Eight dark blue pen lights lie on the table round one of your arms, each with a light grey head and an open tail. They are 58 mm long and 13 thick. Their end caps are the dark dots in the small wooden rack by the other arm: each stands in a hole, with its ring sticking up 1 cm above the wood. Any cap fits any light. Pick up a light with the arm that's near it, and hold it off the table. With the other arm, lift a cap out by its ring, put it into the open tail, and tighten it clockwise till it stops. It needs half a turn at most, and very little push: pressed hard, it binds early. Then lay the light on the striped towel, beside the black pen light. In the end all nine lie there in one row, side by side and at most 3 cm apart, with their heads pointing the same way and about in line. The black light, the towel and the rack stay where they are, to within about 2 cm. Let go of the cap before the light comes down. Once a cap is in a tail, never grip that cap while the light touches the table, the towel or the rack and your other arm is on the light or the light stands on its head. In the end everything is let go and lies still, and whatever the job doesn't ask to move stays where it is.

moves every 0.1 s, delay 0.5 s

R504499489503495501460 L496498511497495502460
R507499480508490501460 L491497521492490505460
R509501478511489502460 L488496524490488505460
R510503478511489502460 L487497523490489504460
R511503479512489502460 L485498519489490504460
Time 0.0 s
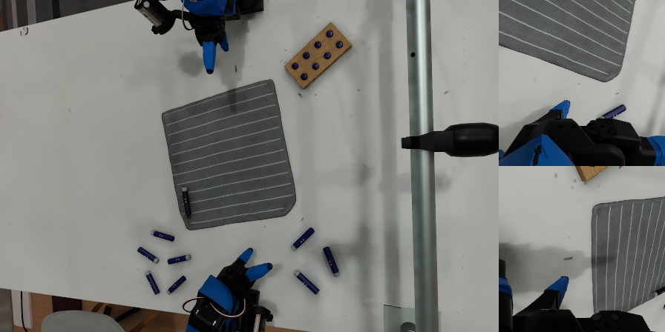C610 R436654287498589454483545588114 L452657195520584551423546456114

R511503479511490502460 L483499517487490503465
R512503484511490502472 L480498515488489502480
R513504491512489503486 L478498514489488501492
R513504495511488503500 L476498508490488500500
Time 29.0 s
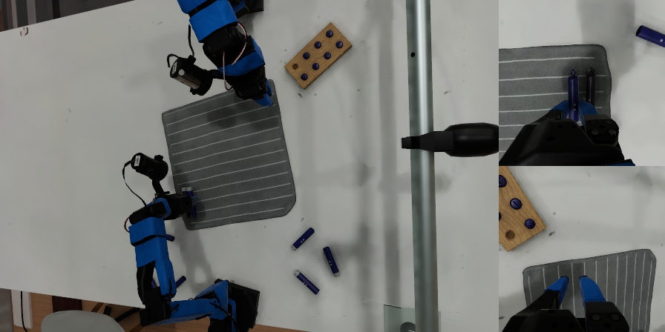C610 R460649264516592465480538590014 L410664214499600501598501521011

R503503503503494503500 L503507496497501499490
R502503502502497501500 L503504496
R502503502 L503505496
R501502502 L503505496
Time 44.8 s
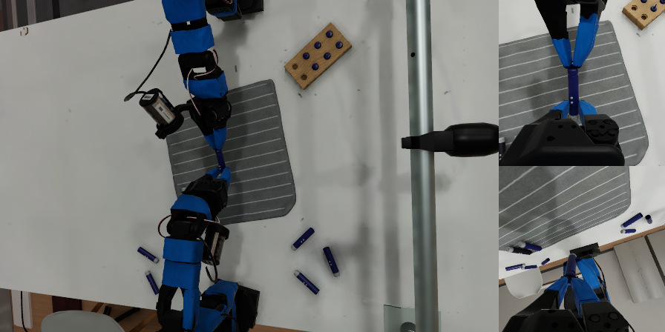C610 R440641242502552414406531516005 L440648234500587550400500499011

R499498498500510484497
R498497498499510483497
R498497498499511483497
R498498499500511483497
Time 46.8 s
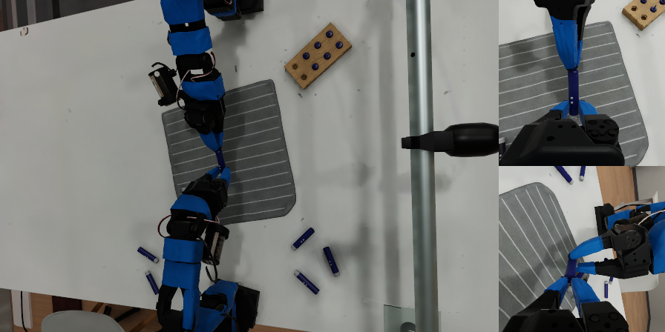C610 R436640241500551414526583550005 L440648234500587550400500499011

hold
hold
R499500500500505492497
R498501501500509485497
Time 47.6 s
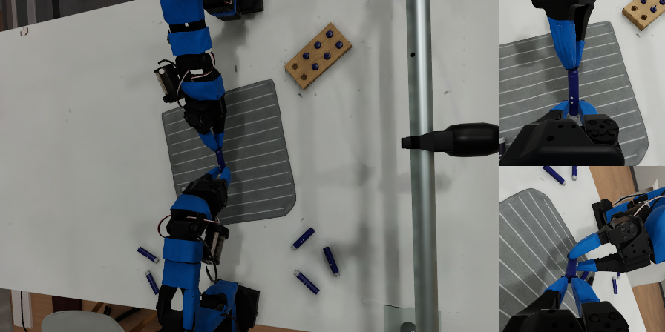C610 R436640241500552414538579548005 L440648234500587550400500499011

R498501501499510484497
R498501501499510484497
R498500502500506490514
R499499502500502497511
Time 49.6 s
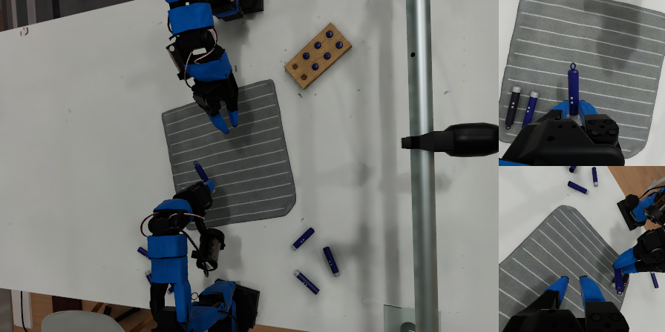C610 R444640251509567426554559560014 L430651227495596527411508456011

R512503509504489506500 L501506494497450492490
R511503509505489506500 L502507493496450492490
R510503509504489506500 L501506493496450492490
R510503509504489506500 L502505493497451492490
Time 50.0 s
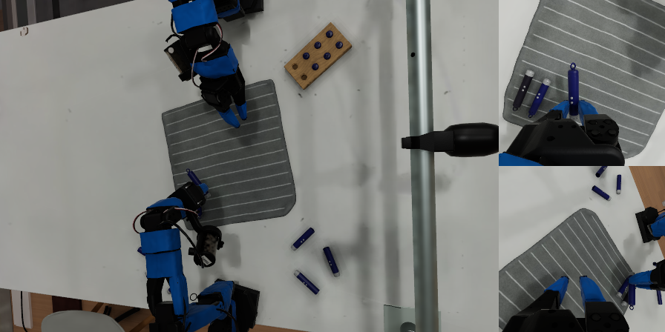C610 R448641253513572432539559571014 L426652224496598517425509434011

R510503510505488506500 L503505493497451493490
R510502510504488506500 L503506493497451492490
R510505510505488506500 L502506494497451492490
R509508511506489506500 L502506494497451492490
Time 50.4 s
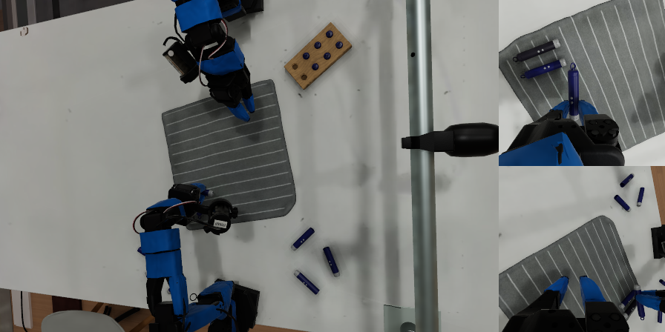C610 R452643256517577438522558578014 L425652224496599515494515401011

R509506510506488506500 L503506494497451492490
R509505511505488506500 L502506495497451492490
R509505511505488506500 L492511492495464495490
R508505511505488506500 L483515488494480497490
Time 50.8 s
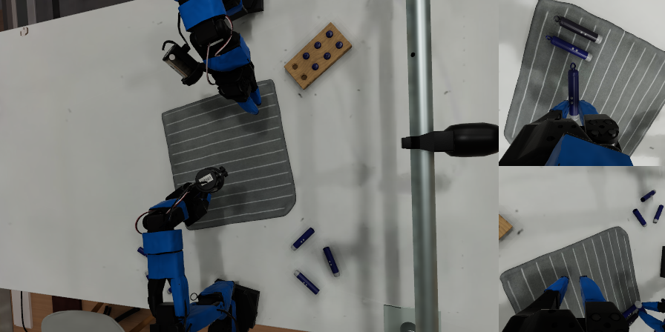C610 R455644260519582446505555584014 L425652223497599516566514426011

R508505510505488506500 L479516484493481497490
R508505510505488506500 L481517482491481497490
R505504507503492504500 L491514486492489497490
R504503507503493503500 L497517489492493497490
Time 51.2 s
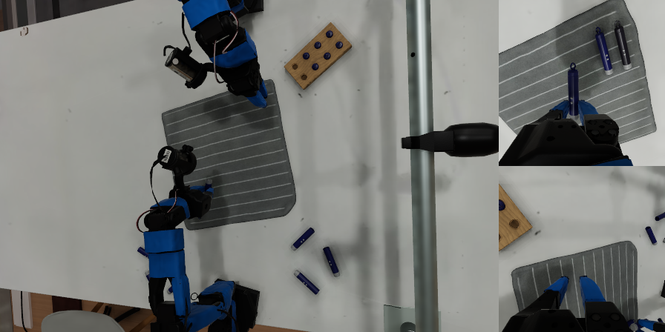C610 R459646263520585452488551585014 L425652223497599516599505488011

R504503508504492504500 L498521490491493497490
R505503508504492504500 L498522489490493496490
R503502505502495502500 L500515490492495497490
R503503506503495503500 L503512491494498498490
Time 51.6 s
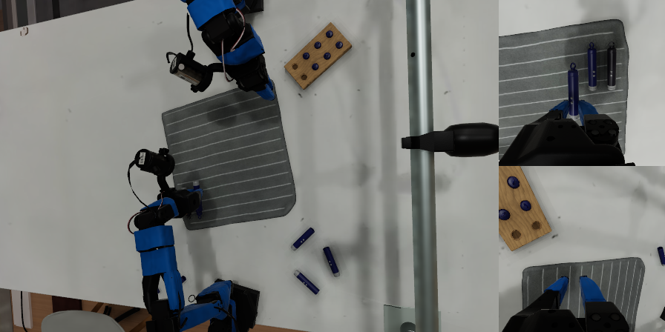C610 R461647266520589459472545584014 L417655220495599513599503513011

R504504507503493504500 L504512492495500498490
R504504508503492504500 L505513492494500498490
R503502506503494503500 L506513491493500498490
R503503507503494503500 L505512491494500498490
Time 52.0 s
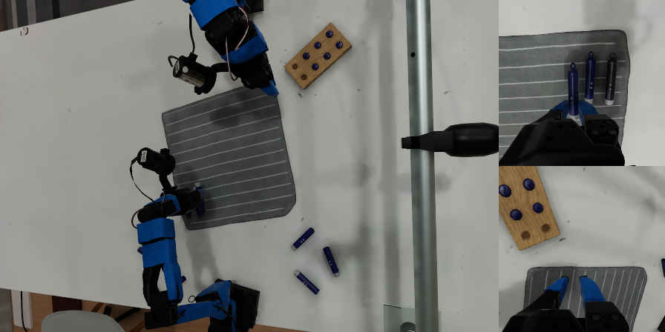C610 R463648268520591463463542583014 L416661219497600507598501520011

R504503508503492504500 L504513491495500498490
R505504509504491504500 L504513492495500498490
R503503506503494503500 L504510491494500498490
R501501504502498502500 L504507491494500498490
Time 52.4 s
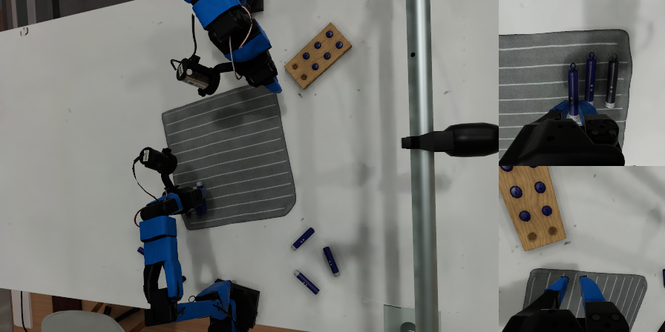C610 R464649270520592466455539580014 L416663219497600507598501521011

R500501503 L504507492495500498490
R500501503 L504507492495500498490
R500502503 L504507492494500498490
R500501502 L504506492494500498490
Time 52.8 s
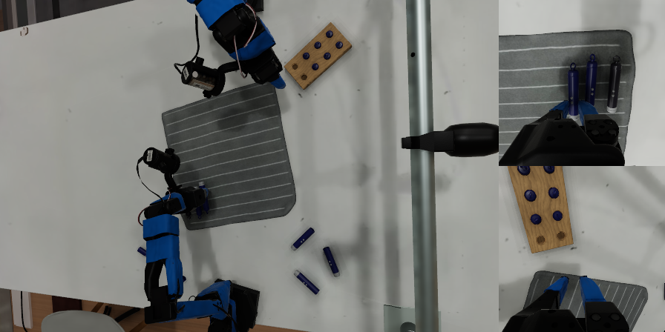C610 R465650272519593470447536577014 L416665219497600507598501521011

R500501502 L503504494496499499490
L502503496
L502502497
L501502497
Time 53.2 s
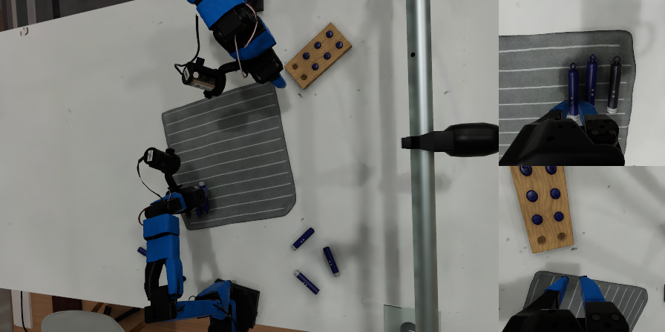C610 R465650272519594470446535577014 L416666219498600506598501521011

L501501498
L501501499
hold
hold
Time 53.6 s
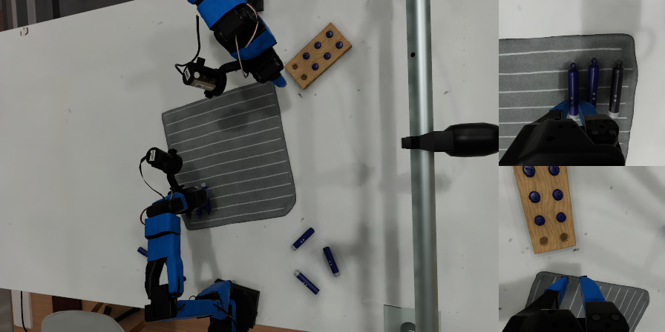C610 R465650272518594472446534577014 L417666218498600505598501521011

hold
R502502503501496502500 L507495499500504500514
R503503505502492503500 L513490499499507500513
R504503506503491504500 L508484503501513500510
R504503506503491504500 L499479508505518501500
R505503506502491503500 L498479507505518501500
R504503507502491503500 L498479506504516501500
R503503507503491503500 L498487505504532501500
R504503506503491503500 L498493506504548501500
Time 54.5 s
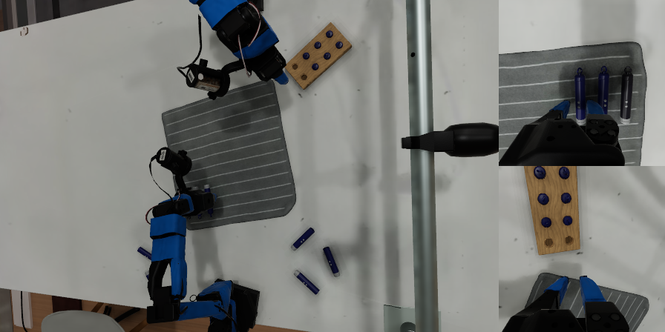C610 R466651274517595475439530573014 L421666216500600499599500514022

R504503506502491503500 L498495504503551501500
R503503506502491503500 L498496503503549501500
R503503506503491503500 L498496503503549501500
R503504507503491504500 L497496502502549501500
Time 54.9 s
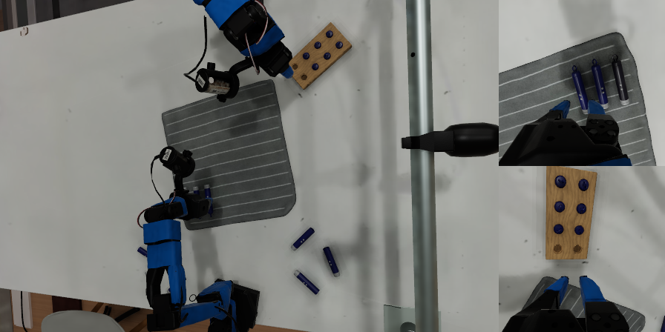C610 R468652277515597480428524565014 L421660216500600499599500483023

R503503506502492503500 L482496496502531500500
R502502504502494502500 L469497491501511500500
R502502503502495502500 L464497489501506500500
R501501502501496501500 L477496494502505501500
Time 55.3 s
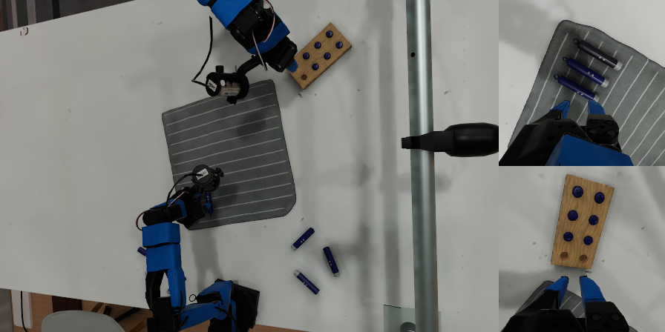C610 R469653280512598486419518555014 L422659217500600500558500419023

R501501503501496501500 L478494492503505501500
R502502504501495502500 L471492486503508502500
R502502504502494502500 L467491482504507502500
R501501502501496501500 L480492492504505503500
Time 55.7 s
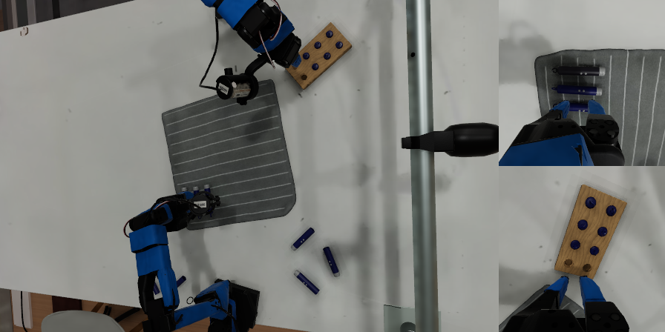C610 R470655282509599490412513547014 L414659214500600499521499402023

R501501502501497501500 L481494489503505502500
R501502504501495502500 L475496481502509501500
R502502504502494502500 L471497476501508500500
R501501502501496501500 L482497487501504501500
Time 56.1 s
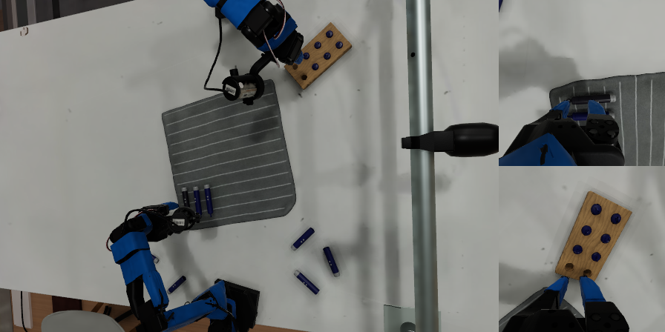C610 R470655284507599492409510540014 L405659207501600498510498401023

R501501502501496501500 L483496486502504502500
R501502504501495502500 L478496477502509502500
R502503505502494502500 L474497472502509501500
R502503503502494502500 L478498475502509503500
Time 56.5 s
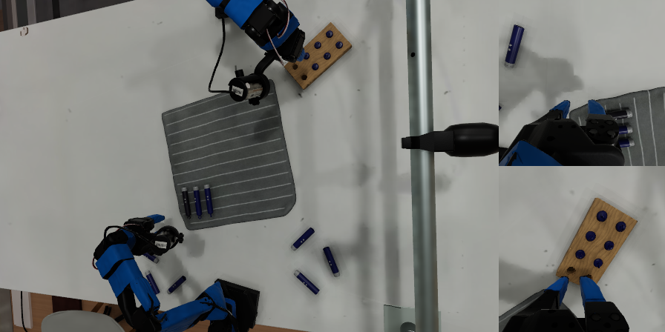C610 R471656285506600495406507534014 L397658200501600499499499400023

R502503502502495502500 L482498478502508504500
R501503502502496502500 L486498482502507504500
R501503502501497501500 L487498485502506504500
R501502501501498501500 L488498489501504504500
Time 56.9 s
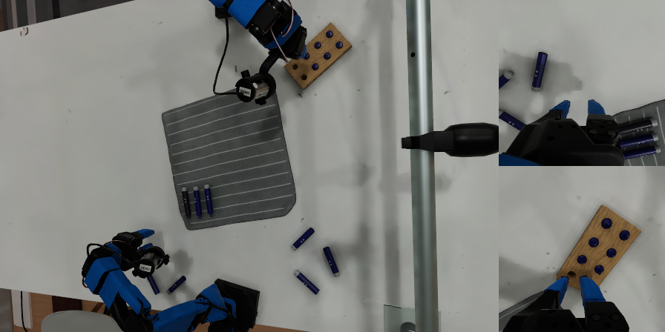C610 R471657287504600497404504527014 L390658191503600499488499401023

R502502499500498500500 L491502494501504503500
R504503498 L494504497501505503500
R504503498498500498500 L495504497501505503500
R504502497 L496504497501505502500
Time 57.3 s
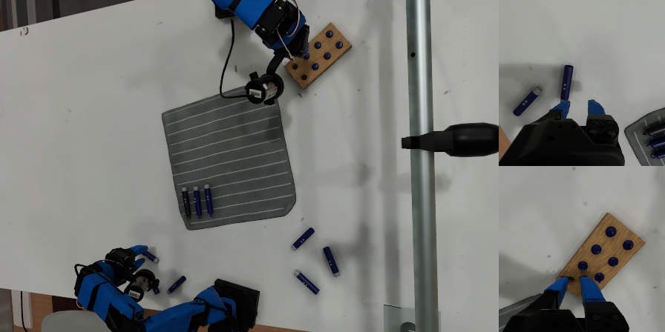C610 R471658288501600500402501521014 L385659182503600499476500403023

R504502497 L497505497500505501500
R504503497499500498500 L496505497501505502500
R504502497498500498500 L496504497501503502500
R503501498 L497501498
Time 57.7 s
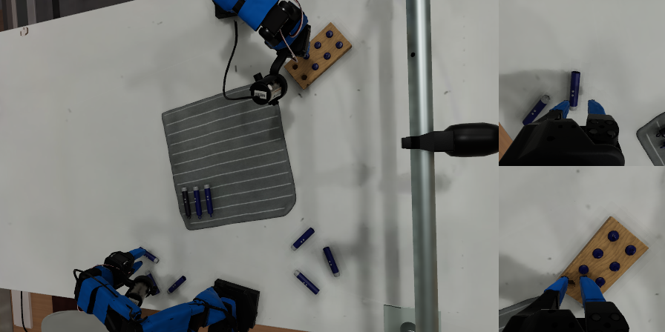C610 R472659289499600501402498518014 L383660180502600500468500405023

R502500498 L496498499
R502500498 L495498498
R502500498 L496498498
R502500498 L495497499501500503500
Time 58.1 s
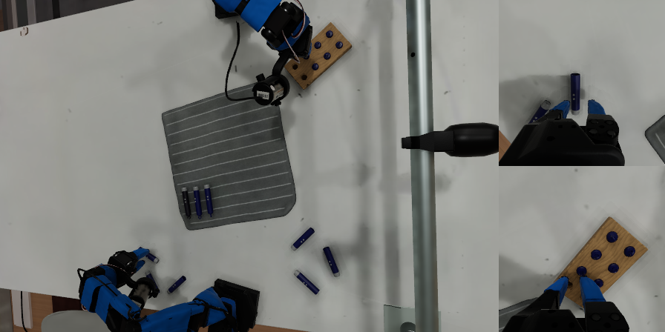C610 R472660288499600501402499517014 L383663179502600500461500408023

R502500498 L496498500
L497498499
hold
hold
hold
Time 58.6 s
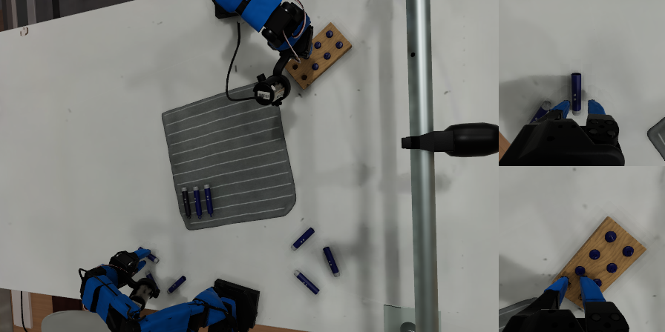C610 R473660288500600500401500517014 L383664179503600499461501408023

hold
R500505501 L499504501
R500509501501499501500 L498508501500500502500
R500509502 L500510500
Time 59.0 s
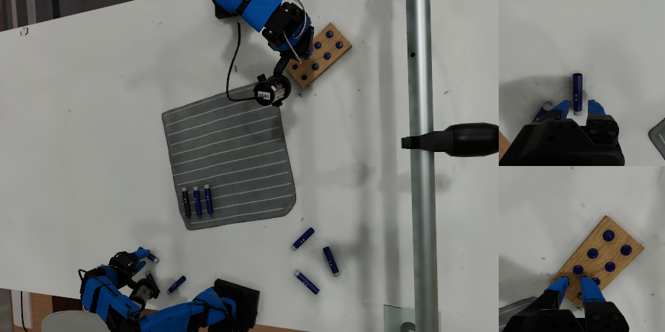C610 R473660288500600500401500517014 L383664178502600500461500408023

R502508501501499501500 L502510499
R503506500500498500500 L503509499
R503504500 L502508500
R502503500 L503506500
R501502501 L502504499
R501500500499500499486 L502503500500500498476
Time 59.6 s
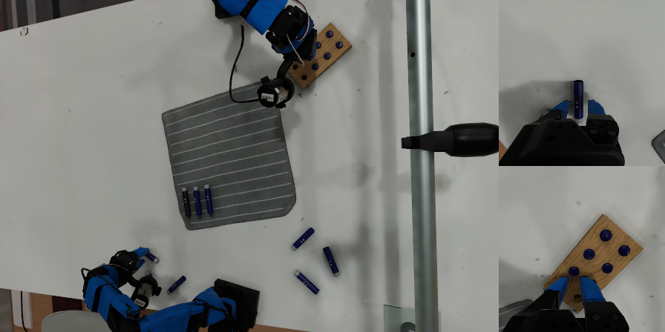C610 R474662287501600499401501517014 L381665179498600501461500408023

R501500500499500499486 L502502500500500499476
R500500501500499500494 L502501500500500499487
L501501500500500499489
L501501500500500499489
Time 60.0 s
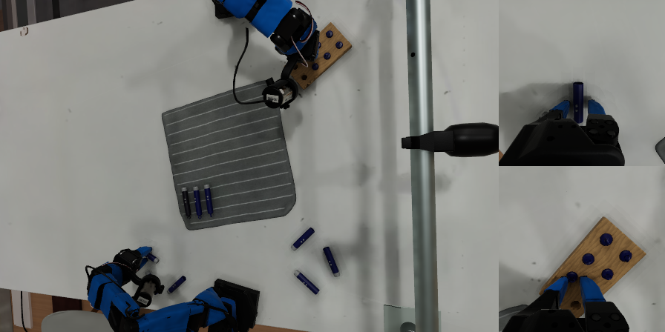C610 R475664287500600500401500516014 L382668179498600501461500408023

L501501500500500499489
R500498500499500499497 L501486503500500501490
R500496500 L502471505501500503490
R500496500499500498497 L500471505501500505490
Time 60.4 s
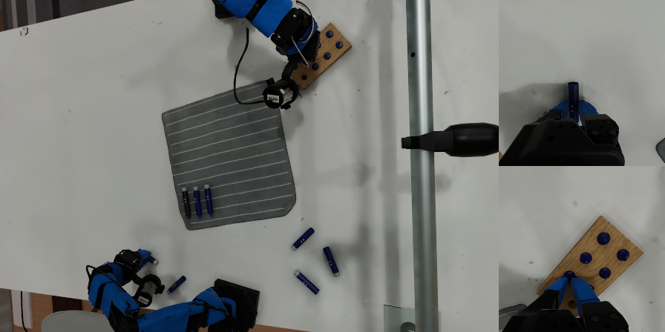C610 R475664287501600499401501515005 L382668179499600500461500408011

R500493500497500497497 L503485519502506505490
R500491500497500496497 L506492532502512506490
R500494500498500498497 L504495522502509504490
R497486498498497498497 L505497519502508504490
R495476496497494498497 L511496529503513505490
R496482496498496499497 L509497521502509503490
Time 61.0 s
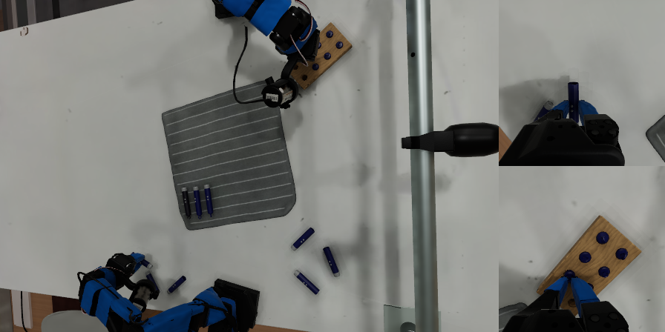C610 R475663287503600498401503515004 L383661180496600501459499409011

R495489486493499494497 L510497518502508502490
R492489477488499491497 L515497527503512503490
R494492483491500494497 L511497520502509503490
R492493484491500495497 L512497517502508502490
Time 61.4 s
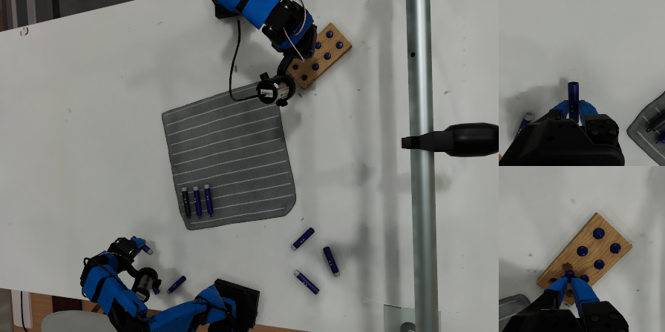C610 R475659287507600494401508511004 L386659191491600504445499416011

R488490478487500494497 L518496525503512503490
R490493484491502496497 L513497519503509503490
R489494486490501497497 L514497516503508502490
R485491481485499497497 L522496522504512503490
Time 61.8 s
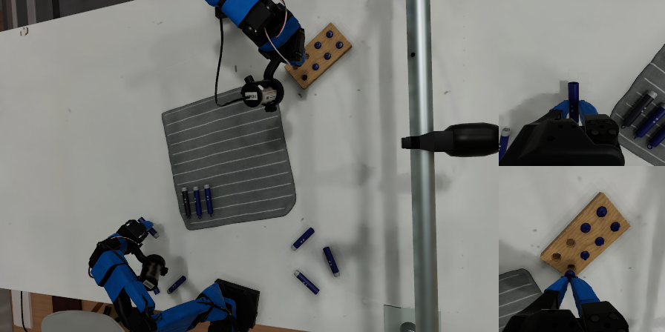C610 R474653282515598485401516505004 L391658200489599508433499426011

R488493486490501498497 L516497517503509502490
R488493487491501499497 L517498514503508502490
R484491482486501500497 L524496520504512502490
R487493487489502500497 L518496515503509501490
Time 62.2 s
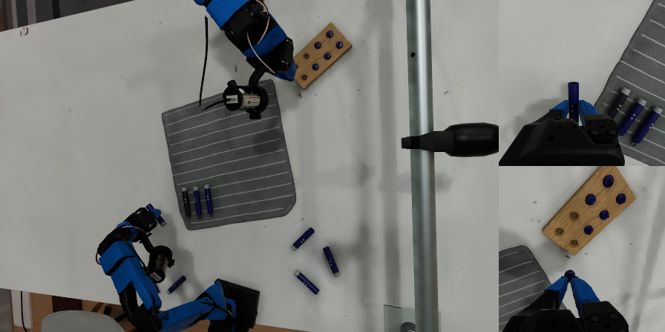C610 R470650275522593472403523502004 L396658208488599512424498435011

R486494489490502501497 L518497513504508502490
R481491485486501502497 L527497517505512502490
R485493489490502501497 L521497512503509501490
R485494490490502502497 L520496510503508501490
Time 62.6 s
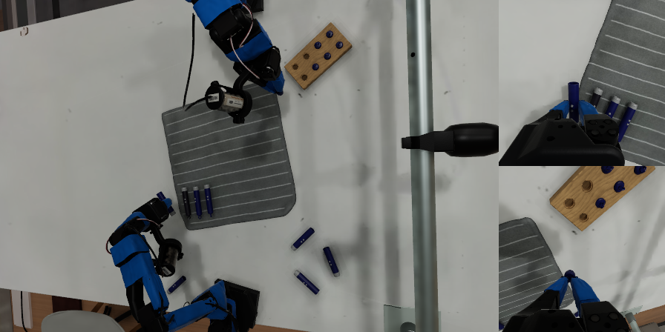C610 R466647268524587456403525496004 L404658215488598517415498448011

R481492486486502504497 L529496513505512501490
R485494490491503503497 L522497510504509501490
R484494492491503504497 L521497507503508500490
R479491489487503506497 L530496509504512500490
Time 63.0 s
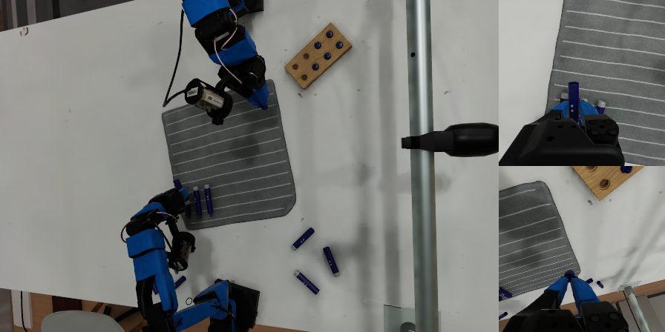C610 R460644263523579443403524494004 L413657221489597523408499461011

R483494492491503504497 L524496507504509500490
R484494493491503505497 L522496505504508500490
R481493492489503506497 L528496505504511500490
R483494494491504505497 L525497504504509500490
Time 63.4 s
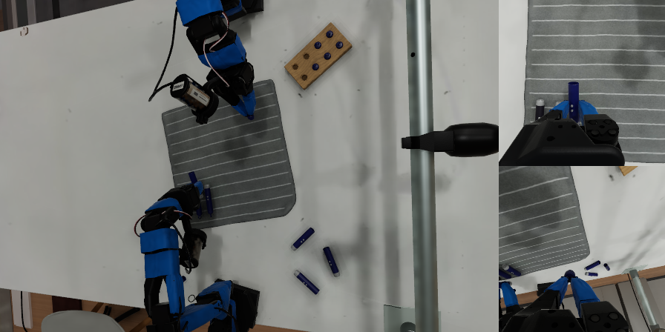C610 R455642258519570431402519492004 L422656225492596528403499474011

R486498491494503505497 L514492507507504500490
R486499488494503505497 L510487509509503500490
R487502489495503504497 L508487510509502500490
R490503491497502504497 L507489509507502500490
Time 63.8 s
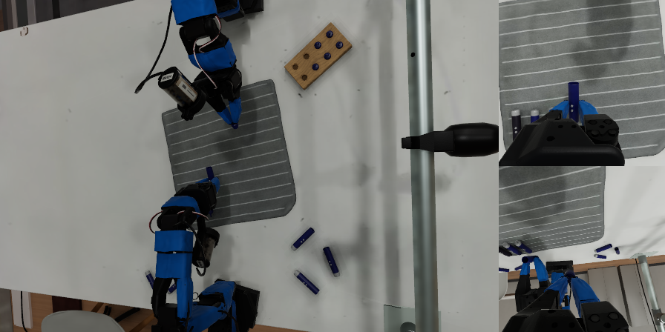C610 R448639254512560421401510492004 L433656228496595532401500489011

R493502495499501503497 L505492506505501500490
R495501496 L503491506505500500490
R497502495 L502490506506500500490
R497502495 L502489507507500500490
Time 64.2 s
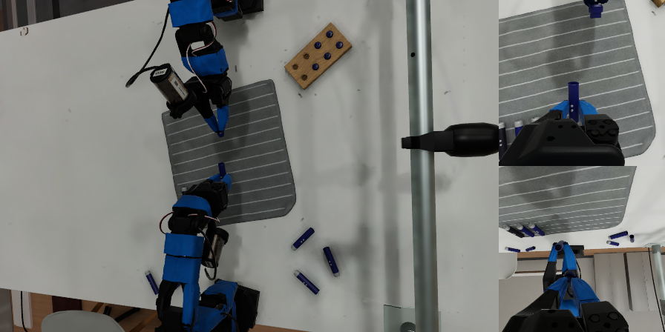C610 R443638250506551414400503495004 L438654230499592540400500497011

R497502495 L502490506506500500490
R498502496 L502489506506500500490
R498501497 L502490506506500500490
R498500498 L502493504504500500490
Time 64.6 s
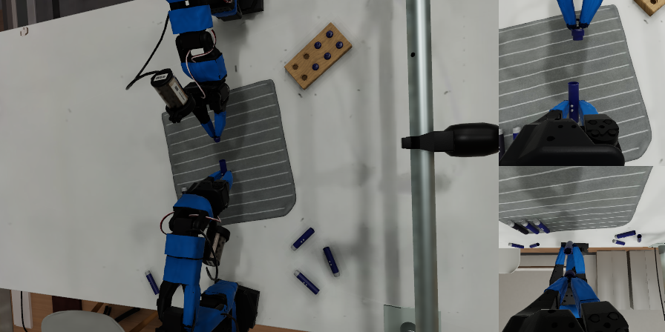C610 R441639248504550413400500496004 L439652232499590544400500498011

R497499498 L502495503
R498500499 L502495502
R498500499 L502495502
R498500499 L502496502
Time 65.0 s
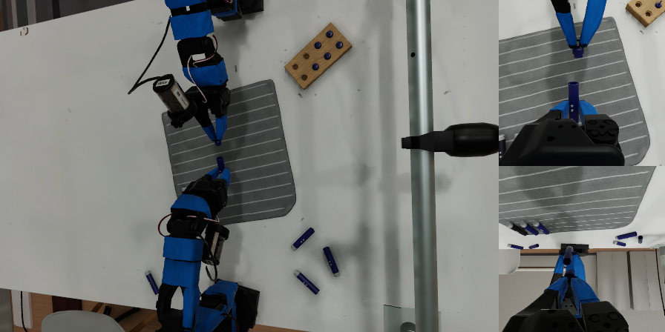C610 R441640247504550414400500496004 L439649234499587549400500498011

R498500499 L502497502
L501497501
L500498500
hold
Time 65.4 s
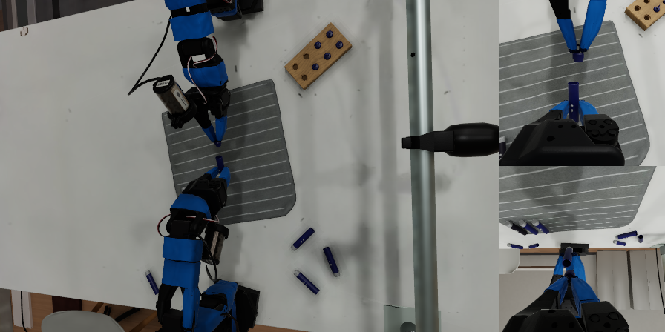C610 R441640246504550413400500496004 L439649234499587550400500498011

hold
hold
R499502494
R498504489500501499497
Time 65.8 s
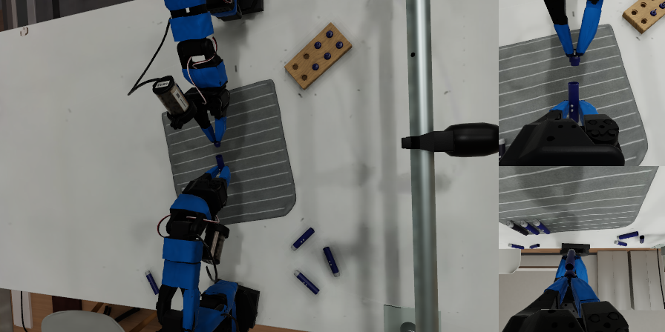C610 R441640246503550413400500496004 L440648235500586551400500498011

R498505491
R500504495
R500503497
R500502497
R500502497
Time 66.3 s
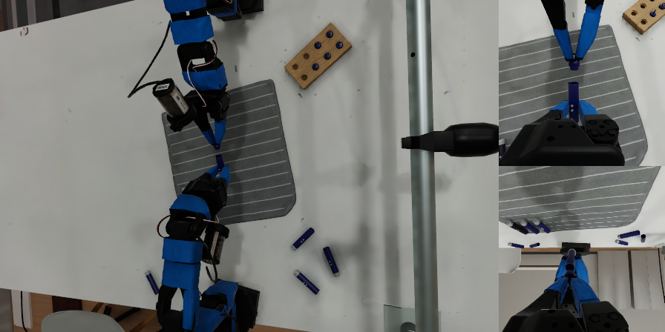C610 R441640245503549413400500497004 L440648235500586551400500498011

R500503497
R500503497
R500503497
R500502498
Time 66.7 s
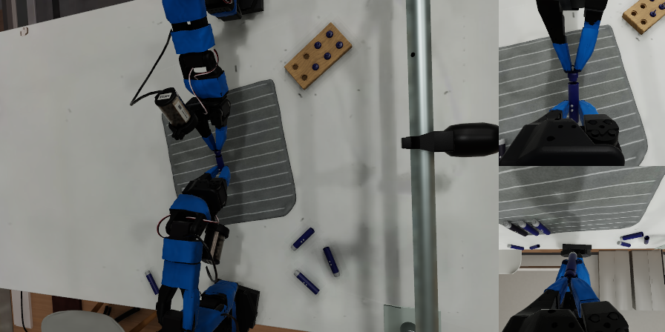C610 R440642242502550413400500497004 L440647235500586551400500498011

L500498502
R500499499500504492497 L500498502
R500498498499508485497 L500498502
R500498498499510483497
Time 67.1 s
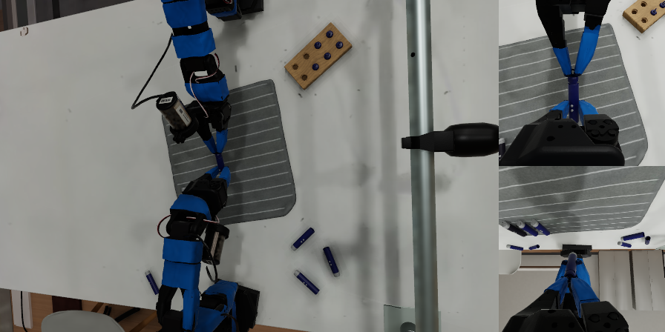C610 R440643241502550413400500497004 L440648234499586551400500498011

R499498499500510483497 L500499501
R499498498500510483497
R499498498500510483497
R499498499500510483497
